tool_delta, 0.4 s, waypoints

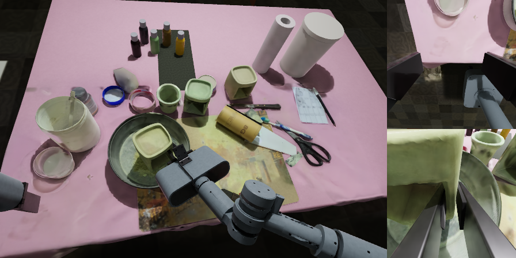R -8 551 223, -44 56 70, 84 0 54, 12. L -289 421 45, -3 100 1, 99 3 13, 87. Camera 615, 10 88 46, 99 -11 0

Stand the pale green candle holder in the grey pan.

R494500504500500500488 L500500500500500500500
